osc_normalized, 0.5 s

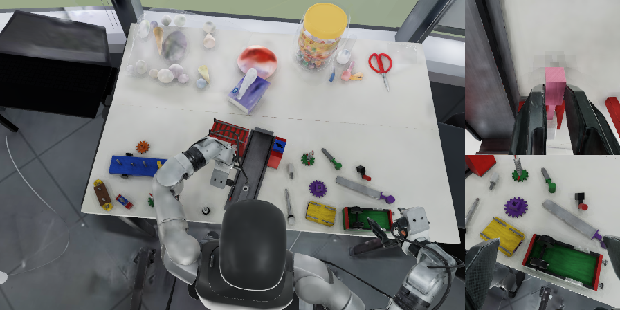R 166 -360 185, 73 31 -61, 38 -92 -1, 86. L 336 68 30, 25 -6 -97, 25 97 1, 14. Camera -41 37 993, 39 2 -92, 9 -100 2

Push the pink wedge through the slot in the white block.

[0.000, 0.000, 0.000, 0.000, 0.000, 0.000, -1.00, 0.069, -0.017, -0.007, -0.001, 0.003, -0.002, 1.00]
